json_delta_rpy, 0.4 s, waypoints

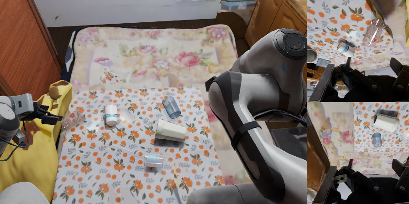R 346 -303 397, 46 2 -89, 2 100 3, 88. L 464 331 185, 44 -44 -78, 67 74 -4, 88. Camera -127 -25 958, 62 -6 -78, -10 -100 0

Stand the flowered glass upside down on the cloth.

{"left": {"position": {"x": 49.9, "y": 4.9, "z": -79.6}, "rotation": {"roll": -3.0, "pitch": -6.6, "yaw": -10.7}}}
